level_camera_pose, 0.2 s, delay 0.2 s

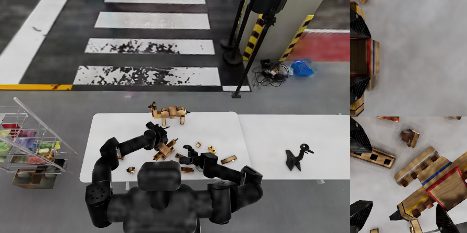R 89 1349 521, -41 75 53, 5 -56 83, 79. L -81 1307 557, 0 100 2, 71 -1 70, 63. Camera 1429, 1 85 53, 100 -2 0
R522837380459575553505444583079 L480827389500600502571499570063

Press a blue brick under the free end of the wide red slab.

R525838381460575553496441581080 L486833391499600502571499570048
